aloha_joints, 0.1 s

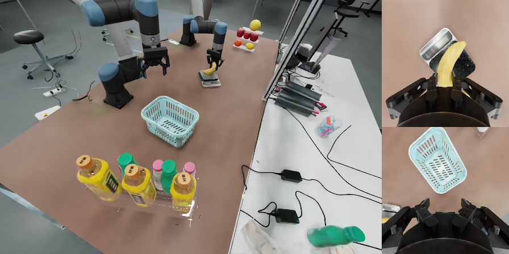R joints -204 -116 116 -90 -90 17, 330 -535 309, -1 0 -100, -66 -75 1, 85. L joints -238 -59 88 -120 -90 35, 463 36 102, 1 0 -100, -100 6 -1, 34. Camera 755 -1085 759, -23 59 -78, 90 43 7
[-4.157, -1.021, 1.540, -2.097, -1.569, 0.611, 0.40, -3.563, -2.026, 2.033, -1.569, -1.578, 0.299, 1.00]

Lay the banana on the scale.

[-4.177, -0.996, 1.501, -2.074, -1.568, 0.565, 0.00, -3.563, -2.026, 2.033, -1.569, -1.578, 0.299, 1.00]
